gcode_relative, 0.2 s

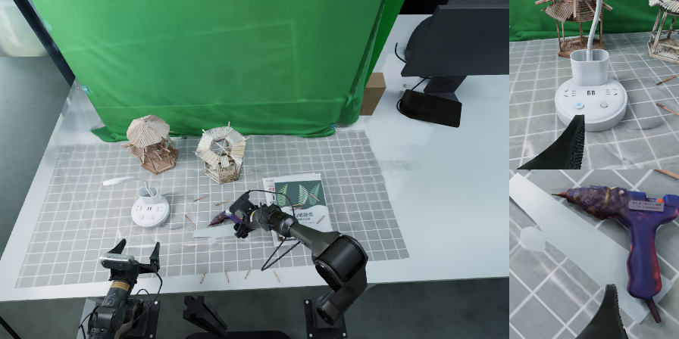R 279 -41 63, 30 33 -90, 73 -68 0, 59. L 177 277 140, 95 -10 -28, -11 -99 -1, 100. Camera -111 -49 1025, 54 -3 -84, -2 -100 2

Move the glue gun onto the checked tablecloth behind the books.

T1 G91 G1 X10.9 Y10.7 Z-20.7 A0.0 B-0.2 C0.2 S57.9
